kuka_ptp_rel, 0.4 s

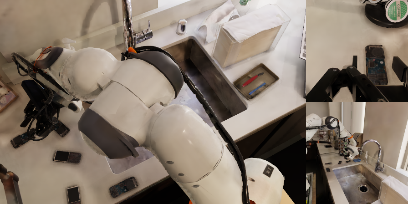R joints 31 43 -9 -100 80 118 44, 543 430 43, -19 82 -54, 98 21 -2, 59. Camera -4 206 961, 45 -21 -87, -42 -91 0

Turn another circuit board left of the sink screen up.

PTP_REL {A1 -1.41, A2 0.10, A3 1.65, A4 0.18, A5 -0.75, A6 0.61, A7 -0.07}
GRIP(60.0)
